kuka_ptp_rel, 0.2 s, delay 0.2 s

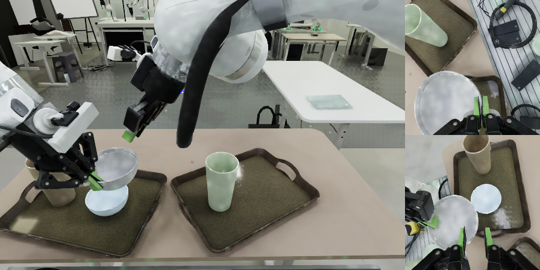R joints 69 -9 -15 -119 26 135 -30, 316 120 276, -3 56 -83, 94 -27 -22, 31. L joints -44 -66 7 -163 -12 118 73, 215 177 224, 8 -43 -90, -94 26 -21, 6. Camera -107 -29 545, 84 -1 -54, -1 -100 0

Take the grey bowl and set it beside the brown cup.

R: PTP_REL {A1 0.01, A2 0.17, A3 -0.01, A4 0.03, A5 0.09, A6 0.07, A7 -0.08}
R: GRIP(31.3)
L: PTP_REL {A1 0.87, A2 0.15, A3 -0.70, A4 0.04, A5 -0.92, A6 -0.10, A7 0.74}
L: GRIP(0.1)
